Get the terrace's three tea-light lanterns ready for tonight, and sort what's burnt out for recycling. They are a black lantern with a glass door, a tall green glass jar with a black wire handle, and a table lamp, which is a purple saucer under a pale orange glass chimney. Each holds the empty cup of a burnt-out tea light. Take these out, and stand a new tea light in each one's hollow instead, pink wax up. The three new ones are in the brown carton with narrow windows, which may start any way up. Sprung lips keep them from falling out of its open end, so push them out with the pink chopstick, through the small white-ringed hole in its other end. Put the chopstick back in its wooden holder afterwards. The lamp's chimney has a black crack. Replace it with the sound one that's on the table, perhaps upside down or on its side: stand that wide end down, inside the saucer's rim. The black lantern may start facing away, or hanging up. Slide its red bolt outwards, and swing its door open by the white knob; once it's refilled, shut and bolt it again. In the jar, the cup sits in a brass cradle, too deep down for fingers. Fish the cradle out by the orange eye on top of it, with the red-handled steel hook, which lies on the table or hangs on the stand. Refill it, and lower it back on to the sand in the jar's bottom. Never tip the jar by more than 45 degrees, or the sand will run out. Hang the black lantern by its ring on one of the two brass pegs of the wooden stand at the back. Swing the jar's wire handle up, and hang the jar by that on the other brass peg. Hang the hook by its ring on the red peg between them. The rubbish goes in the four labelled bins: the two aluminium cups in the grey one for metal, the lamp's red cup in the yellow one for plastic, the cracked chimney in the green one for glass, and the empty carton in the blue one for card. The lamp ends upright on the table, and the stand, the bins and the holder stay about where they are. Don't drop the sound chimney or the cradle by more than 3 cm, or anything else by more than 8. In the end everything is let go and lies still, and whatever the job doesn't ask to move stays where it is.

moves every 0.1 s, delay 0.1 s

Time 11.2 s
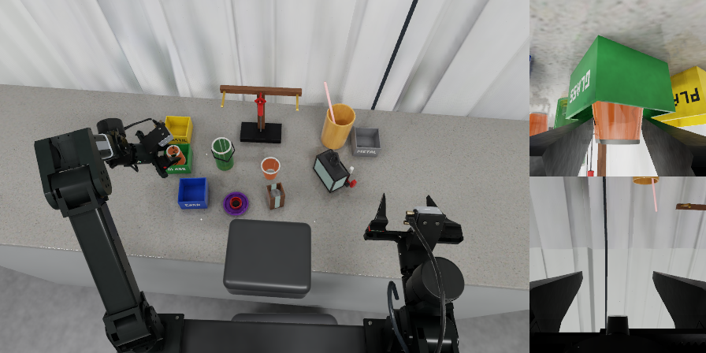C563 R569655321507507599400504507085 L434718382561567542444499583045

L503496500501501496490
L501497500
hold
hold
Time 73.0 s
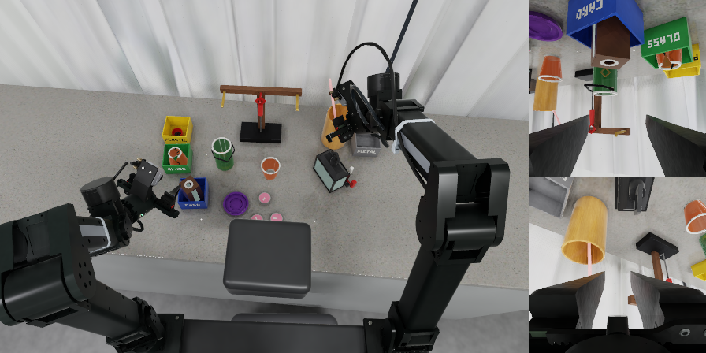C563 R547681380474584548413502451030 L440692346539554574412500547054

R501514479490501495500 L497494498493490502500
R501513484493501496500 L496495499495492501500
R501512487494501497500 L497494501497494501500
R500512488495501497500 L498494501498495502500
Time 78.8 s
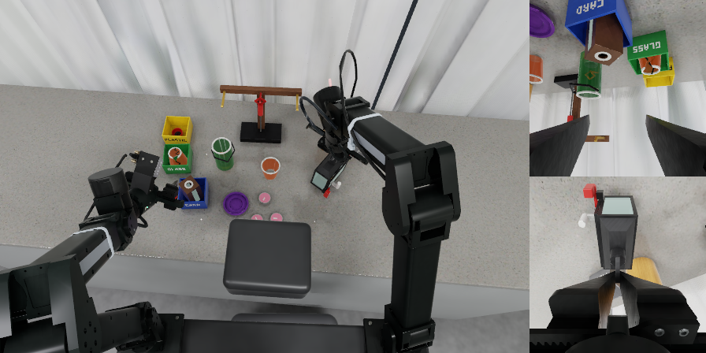C563 R546695369519595523425499566005 L439687345523564573405499531054

R509490501502523496496
R509490500502523495496
R509490500502523495496
R509490500501523495496
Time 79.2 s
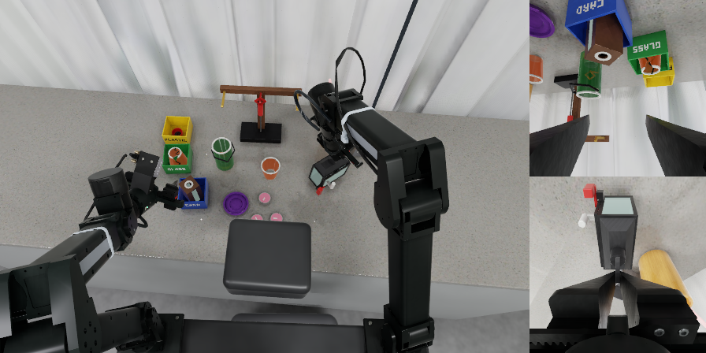C563 R547695370525595517445500584005 L439687345523564573405499531054

R510490500501523495496
R510490498501523495496
R510495498501520495496
R510499497501515495496
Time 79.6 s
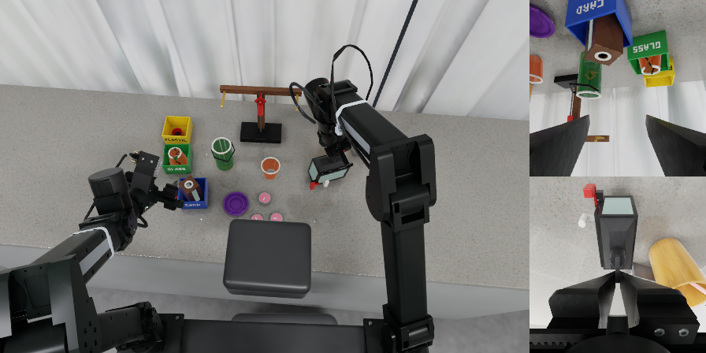C563 R547695370528596509470499595005 L439687345523564573405499531054

R510498498501509494496
R510497499501505494496
R510497500501502494496
R509498501501501495496
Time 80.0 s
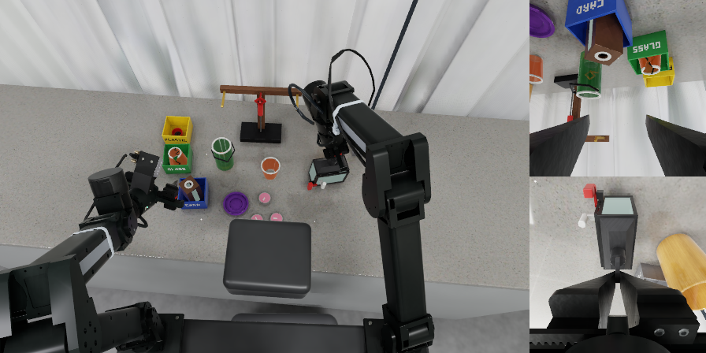C563 R547698370529595506481500598005 L439687345523564573405499531054

R509499501501500495496
R509499500501500495496
R509499500501500495496
R509499501501501495496
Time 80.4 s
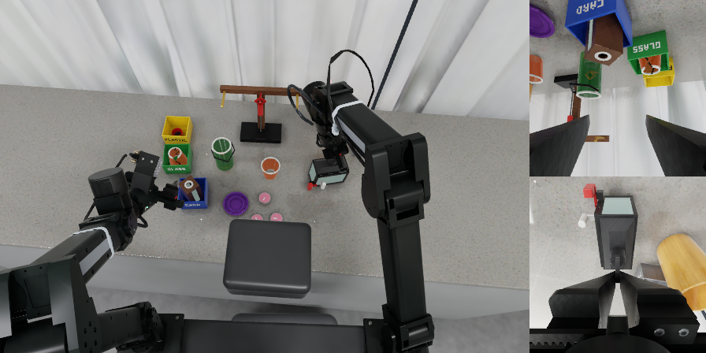C563 R547698369530595506480500598005 L439687345523564573405499531054

R510499501501501495496
R510499501501501495496
R509499500500500496496
R507498499500500497496
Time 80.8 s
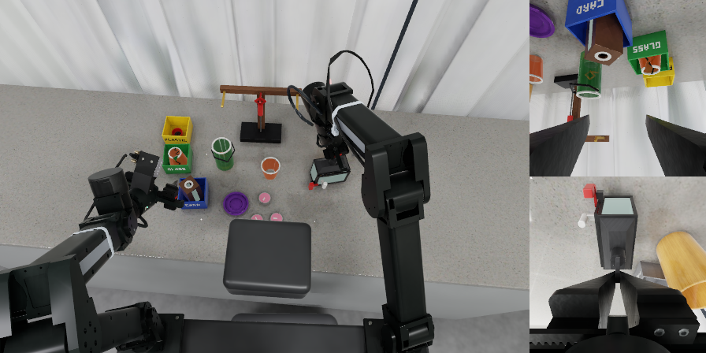C563 R548698370532595507481499598005 L439687345523564573405499531054

R504498498
R502498499
R500498499
R500498499
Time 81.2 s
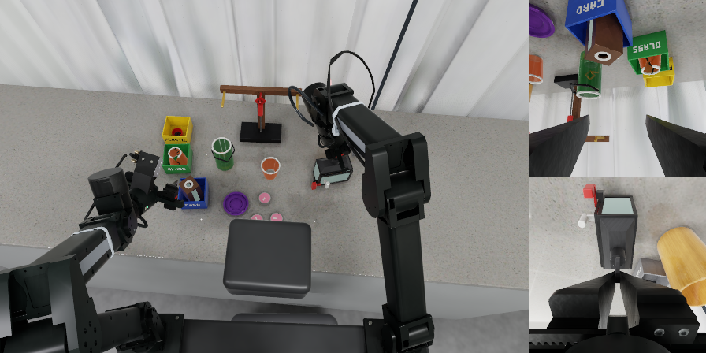C563 R549698370534594507481499598005 L439687345523564573405499531055

R500498499
R500499500500500500524
R499500501500500500524
R493489499501499501517
R487479497500497501500
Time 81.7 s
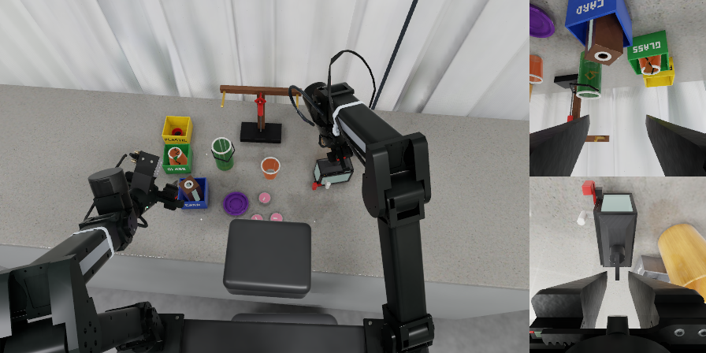C563 R550697370535593507481499598026 L439687345523564573405499531055

R486483494501489500472
R488493491502482499472
R490502491502479498486
R489502494503478498500
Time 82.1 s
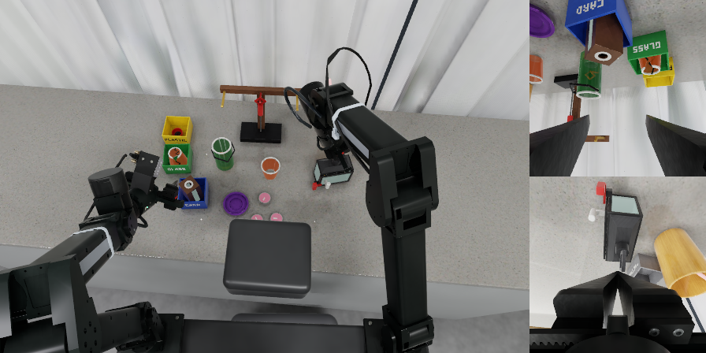C563 R547692367536593513468499595000 L439687345523564573405499531055

R488501495504477499500
R488500495504476499500
R488500496504476498500
R488500496504476498500
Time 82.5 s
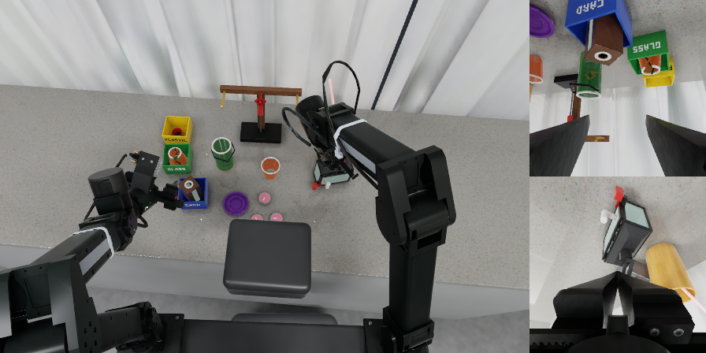C563 R545692363534591525443498582000 L439687345523564573405499531055

R488501495504477499500
R487500495504477499500
R486503496504476499500
R486505496504476499500
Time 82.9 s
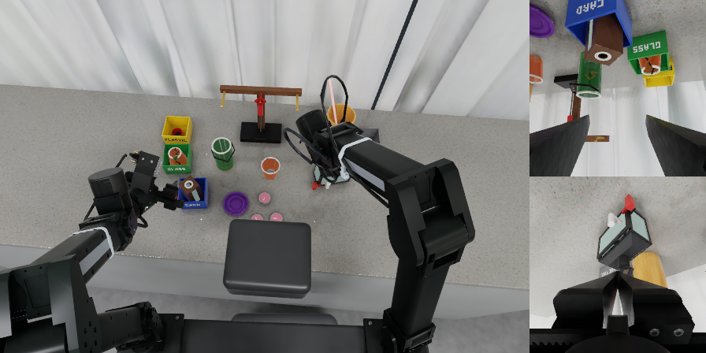C563 R543693359529588537423499563000 L439687345523564573405499531055

R487509498503481500500
R487510500503486502500
R488510501502490503500
R489508501502492503500
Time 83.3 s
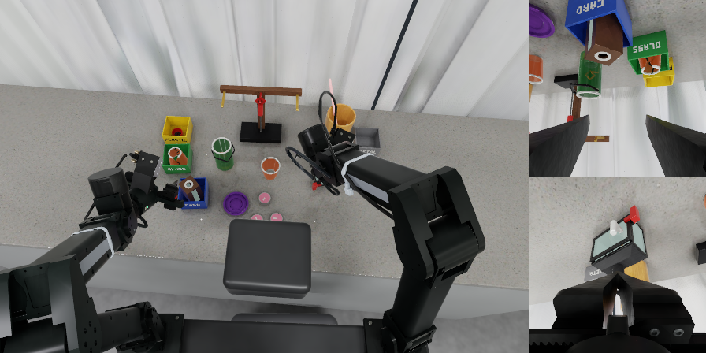C563 R542696357524587544412501547000 L439687345523564573405499531055

R489507501502493503500
R489507501501493503500
R489507501501493503500
R490507501501494503500
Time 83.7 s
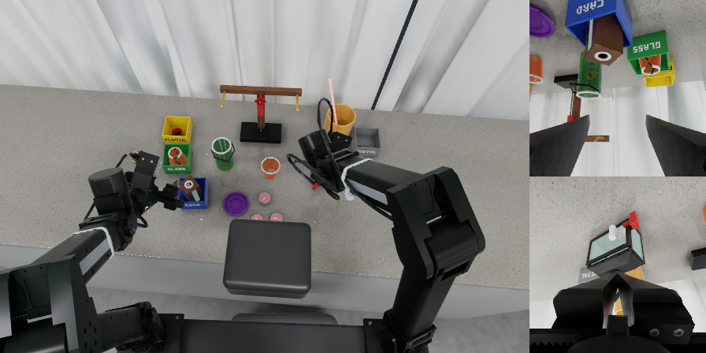C563 R541698357522586546409501541000 L439687345523564573405499531055

R490505500501496503500
R490503501501497503500
R491503501500498503500
R493503501500498503500
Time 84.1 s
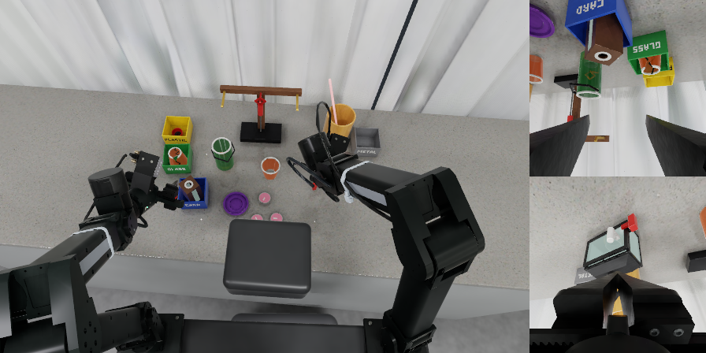C563 R541699357521586547408501539000 L439687345523564573405499531055

R493502501500498503500
R493502501500498503500
R494502500500499503500
R496502500
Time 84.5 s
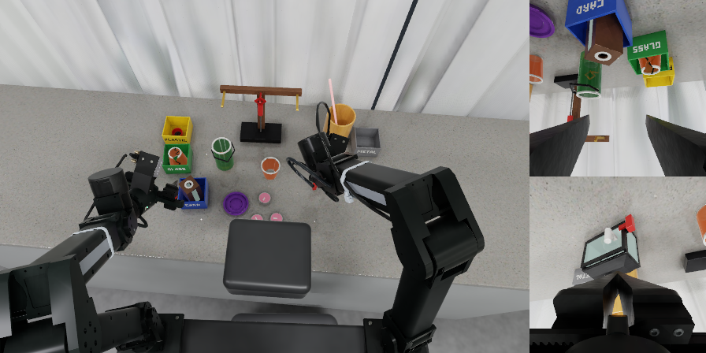C563 R540700357519586548408499538000 L439687345523564573405499531055

R498501500
hold
hold
hold
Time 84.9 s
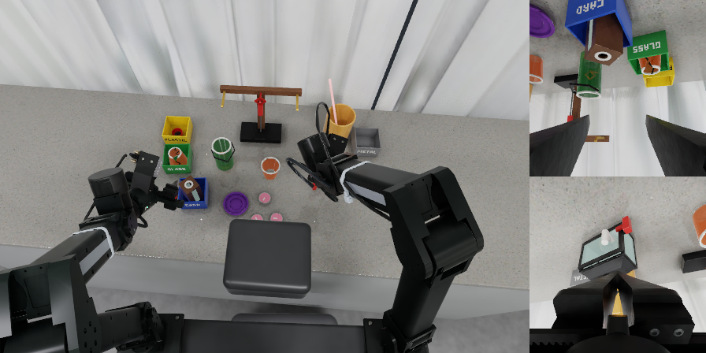C563 R539700357518586548407498537000 L439687345523564573405499531055

R498515498501494499500
R496529495502488498500
R495527496501488498500
R495522502503490499500
R497524504504490499500
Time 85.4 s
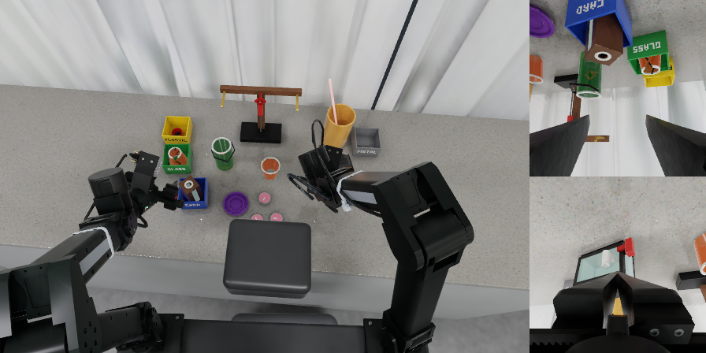C563 R538709354514586550404500527000 L439687345523564573405499531055

R500525506502493499500
R503520512
R500512513
R495508510501501501500
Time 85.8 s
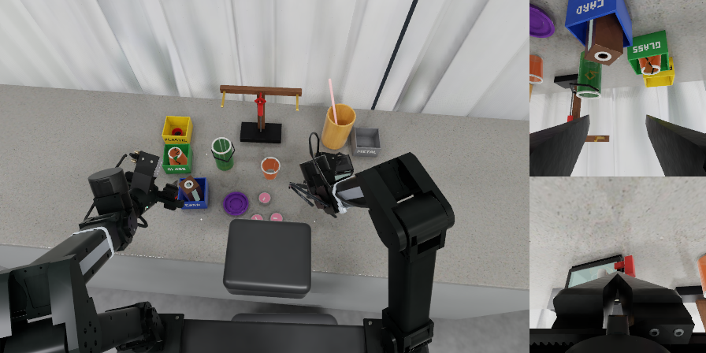C563 R538719356511585552402501520000 L439687345523564573405499531055

R490503505
R488501501
R488500499
R488499499
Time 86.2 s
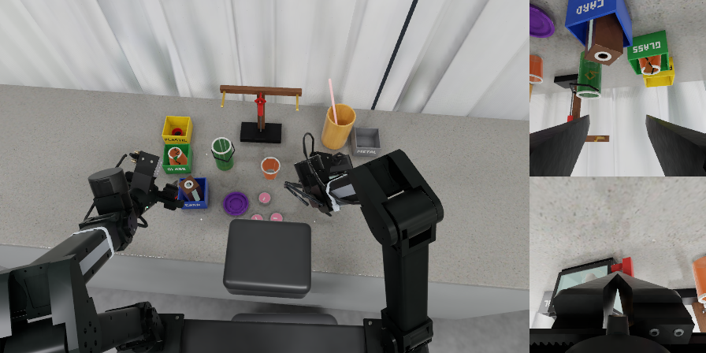C563 R535720357510585552402500519000 L439687345523564573405499531055

R493499500
R496499500
R503493497
R507487494
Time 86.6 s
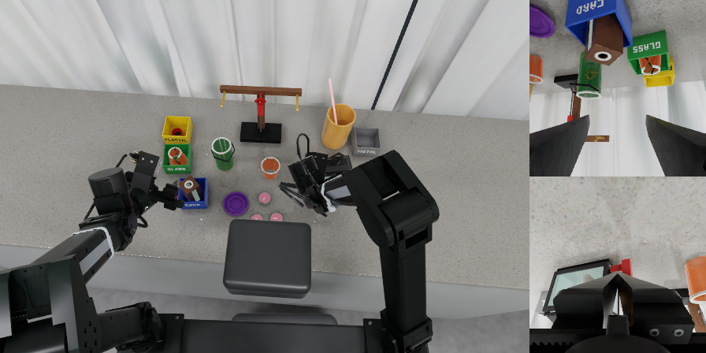C563 R533720357511585552402501520000 L439687345523564573405499531055

R507479490500503500500
R505475488500505500500
R509482492498511501526
R514490498497516501526
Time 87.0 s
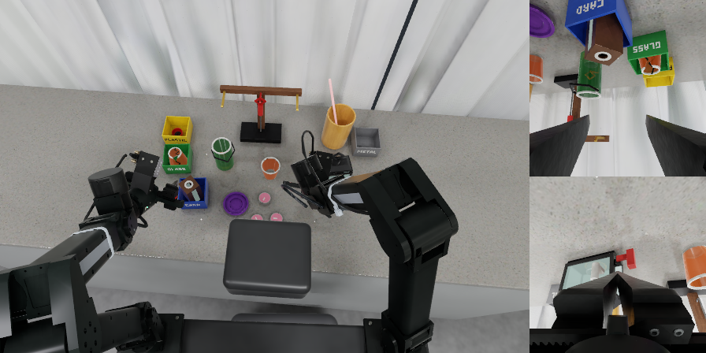C563 R534713353512585551403500523004 L439687345523564573405499531055

R514495500498514500518
R513497501498513500500
R512498501498513500500
R512499502498513500500
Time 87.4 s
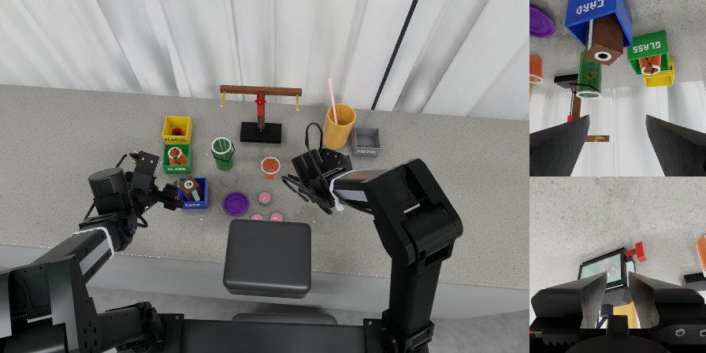C563 R537711353518587546408499538025 L439687345523564573405499531055

R510500500499510500500
R510499500499510500500
R511499501499511499500
R512499502498512499500
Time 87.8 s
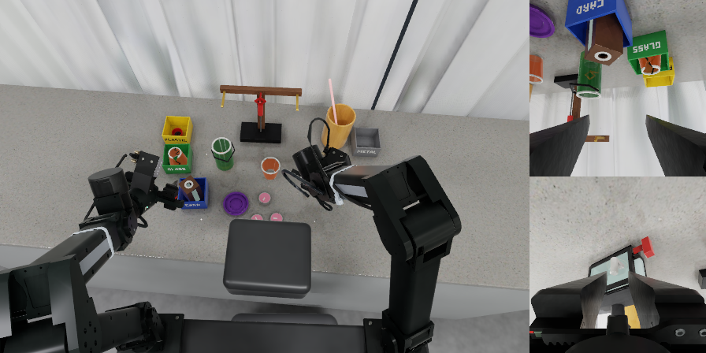C563 R540711354522588542413499549025 L439687345523564573405499531055

R509499500499508499500
R506499500499505499500
R504499500
R504499500
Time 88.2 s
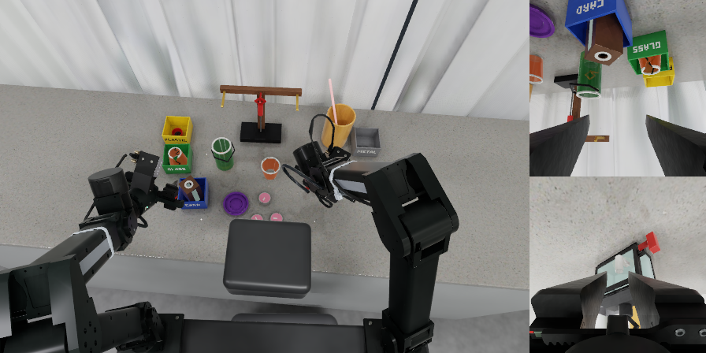C563 R541711354525589539417499555025 L439687345523564573405499531055

R504499500
R504499500
R503499500
R502499501
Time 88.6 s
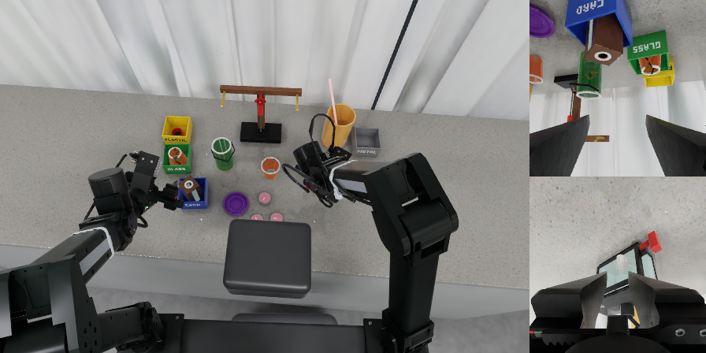C563 R542711354526589538417500556025 L439687345523564573405499531055

hold
hold
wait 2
R501506502500501500500
R501511505500503500500
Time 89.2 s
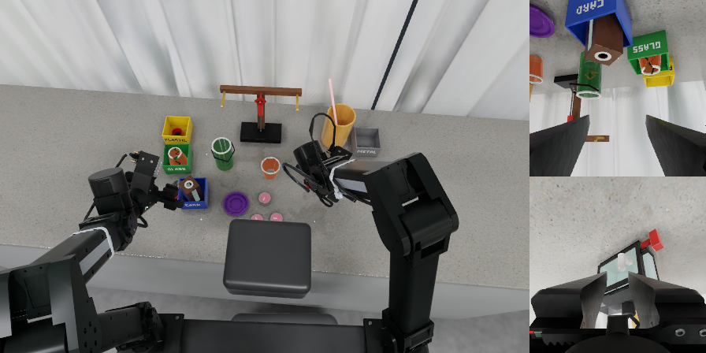C563 R542711354527588538418501557025 L439687345523564573405499531055

R501514508501505500500
R500514509501505501500
R500508506501503501500
R500502503
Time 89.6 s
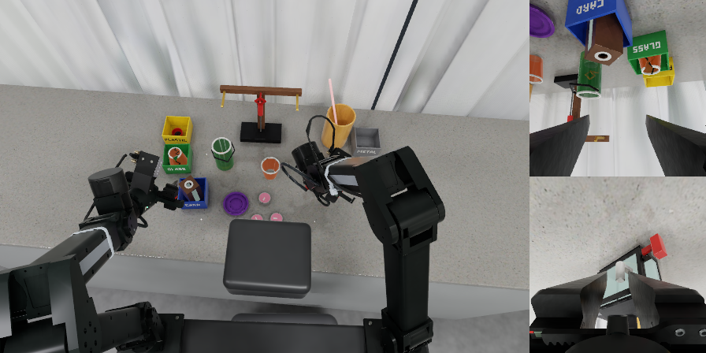C563 R543717356529589536421501561025 L439687345523564573405499531055

R499499502501500500490
R499499502501500500490
R499499501501500500494
hold
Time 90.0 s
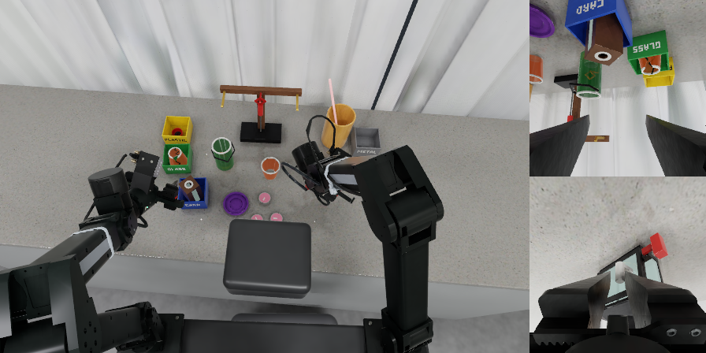C563 R543717357529588537421501561017 L439687345523564573405499531055

hold
hold
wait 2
R504501493498493502500
R507501487495487503500
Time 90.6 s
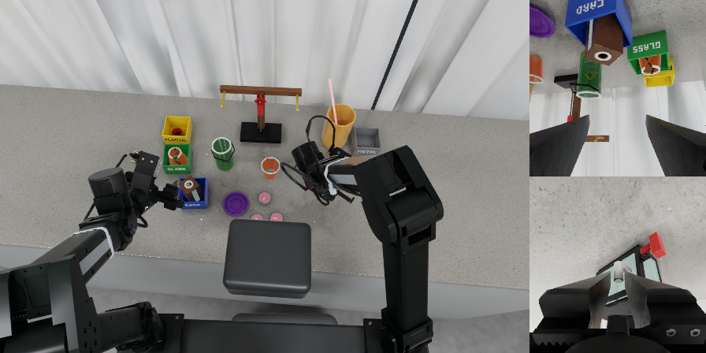C563 R543717356529588537421500561016 L439687345523564573405499531055

R510499485493482504500
R510499485493479505500
R512499486493478504500
R513499487493477504500
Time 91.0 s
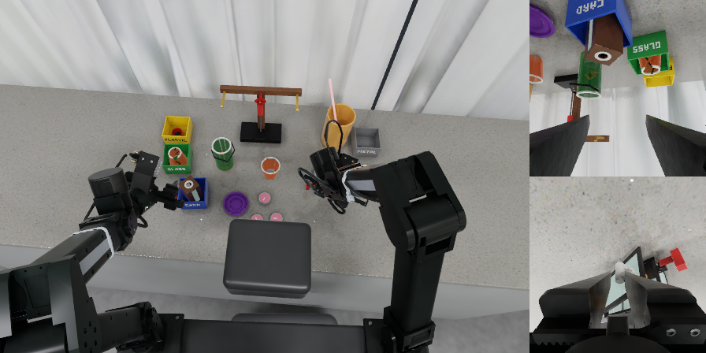C563 R548717350518592534410501544016 L439687345523564573405499531055

R515499489493477503500
R516499491492477503500
R517499492491477502500
R518499492491477502500
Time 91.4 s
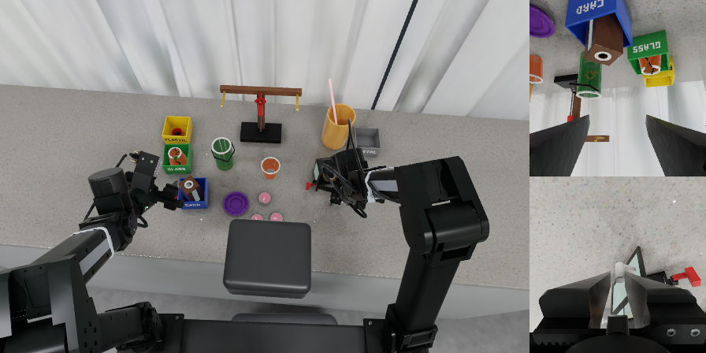C563 R555717346507596527402502520016 L439687345523564573405499531055

R518499496491477502500
R518499498491477501500
R518500500491477500500
R519500500491477500500
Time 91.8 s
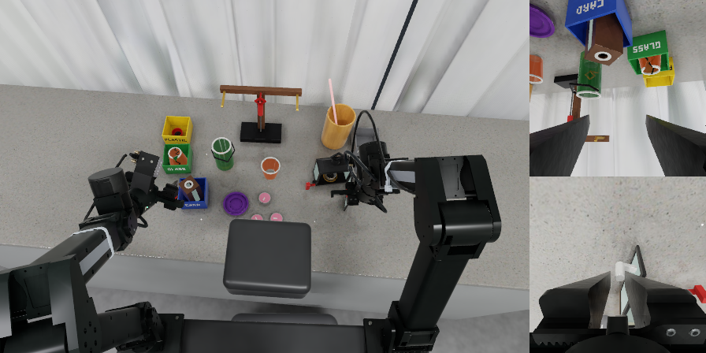C563 R564717345502598517400503494016 L439687345523564573405499531055

R518500502491477500500
R517500504490477500500
R516501507493477500500
R516500509495477501500
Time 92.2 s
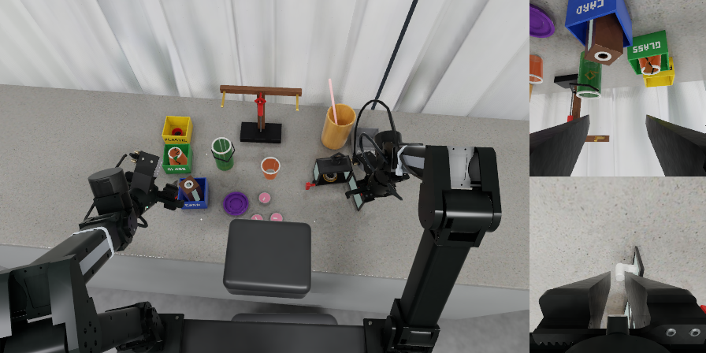C563 R572717348501600507405503468016 L439687345523564573405499531055

R515500512497476501500
R513500515499476502500
R510500517499476502500
R508500519499476503500
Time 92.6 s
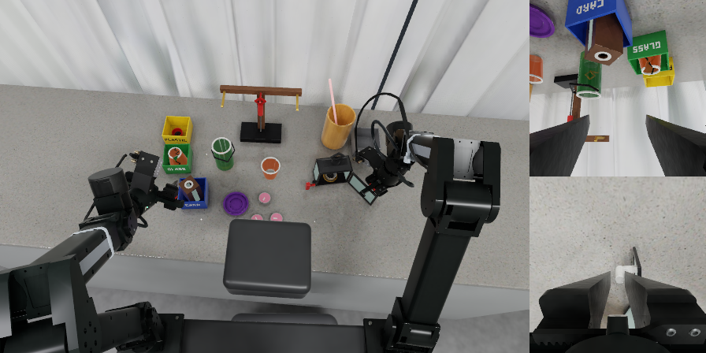C563 R579717353501600504418504443016 L439687345523564573405499531055

R505500519499477503500
R502500518499479503500
R498500509499487503500
R496501501499494503500
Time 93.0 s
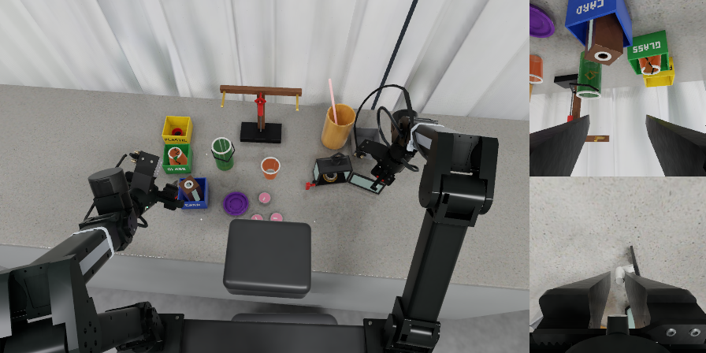C563 R582717361501600505435504424016 L439687345523564573405499531055

R496489498499498504500
R497478498499499504500
R492475494503502505536
R487478491507504507536
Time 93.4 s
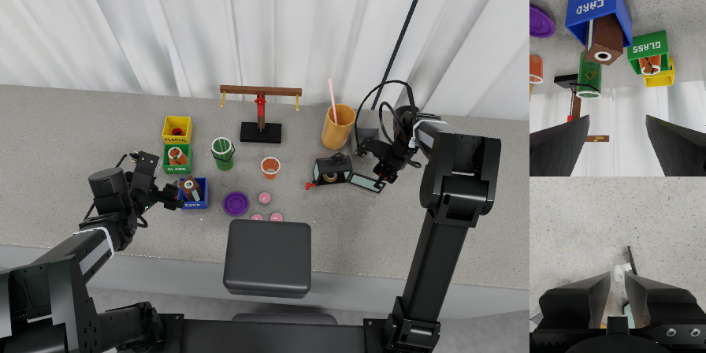C563 R582713360500600504437503422023 L439687345523564573405499531055

R481489485511508510522
R478495485515511511505
R477497487517513511500
R477496489518513511500
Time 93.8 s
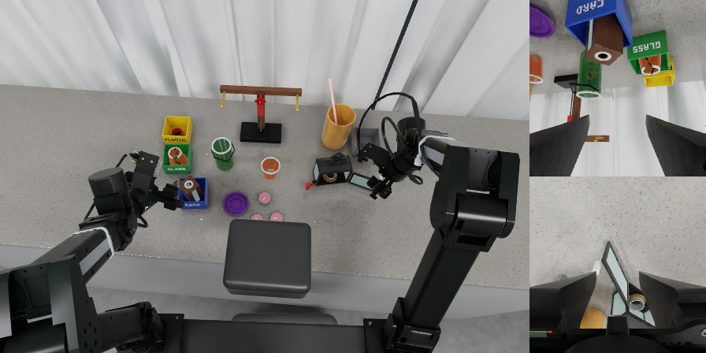C563 R577709352494599516429507430051 L439687345523564573405499531055

R476496490519512511500
R477495490519512512500
R477494492519512512500
R477493493519512511500
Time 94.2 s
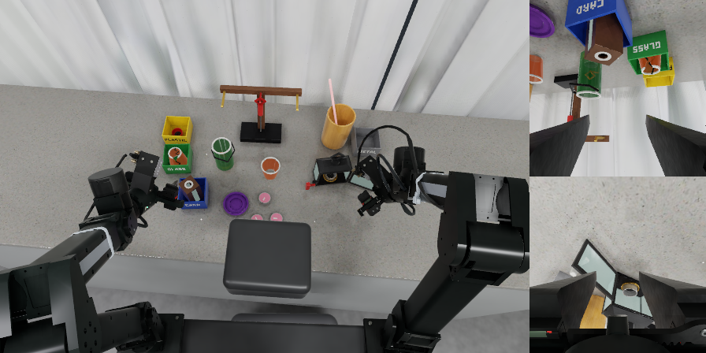C563 R570710345490592537417513445051 L439687345523564573405499531055

R477493500519512511500
R479492508519512511500
R480492515520512511500
R481493518519513510500
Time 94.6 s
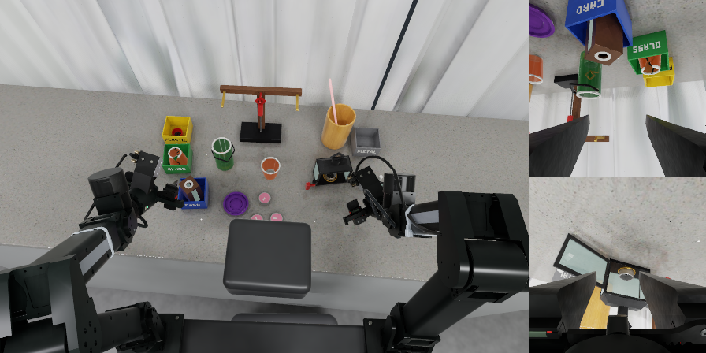C563 R563710342488581557408513462051 L439687345523564573405499531055

R481500521519513510500
R481504522519513510500
R483510524518512510500
R486511524516510509500
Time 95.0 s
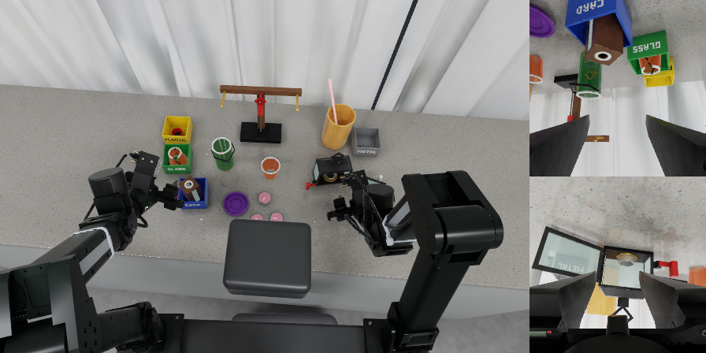C563 R556714348491568573403510479051 L439687345523564573405499531055

R489510521513508507500
R491504516510505505500
R493503512508503504500
R493504510507503504500
